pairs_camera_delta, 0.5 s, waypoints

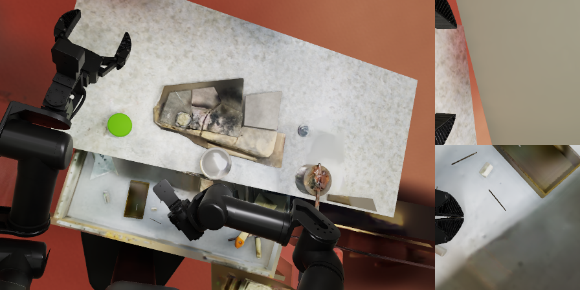R -134 214 1053, -23 3 97, 77 -61 20, 1. L -265 -295 723, 26 -89 38, 90 37 24, 105. Camera 860, 23 -2 -97

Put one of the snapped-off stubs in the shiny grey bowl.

R: position x=+1 y=-4 z=-16 rotation rx=+0.2 ry=-0.4 rz=+0.1 grip=-1
